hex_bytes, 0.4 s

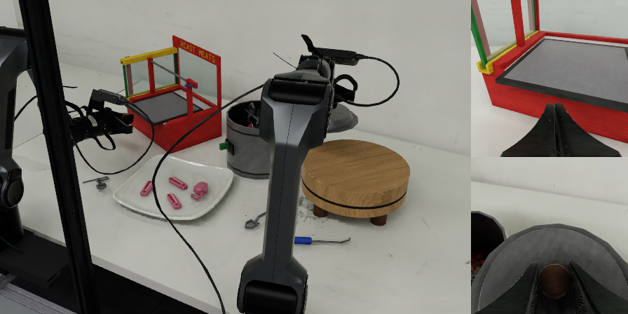R 191 495 1117, 19 61 77, 97 0 -25, 24. L -281 627 1299, 54 23 81, 83 1 -55, 0. Camera 711, 0 50 87, 100 0 0

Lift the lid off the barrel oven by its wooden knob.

6AD9E677B72E7F487CFFF8018028057F5805801FFF
